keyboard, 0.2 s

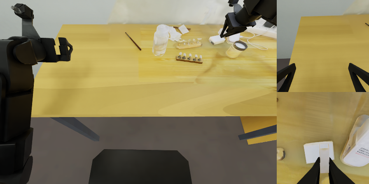R 392 343 505, -7 96 29, 98 2 18, 14. L -281 290 346, 1 58 82, 100 0 -2, 99. Base. Camera 386, 1 86 51, 100 -1 0

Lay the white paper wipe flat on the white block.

R> a3 f4 l1
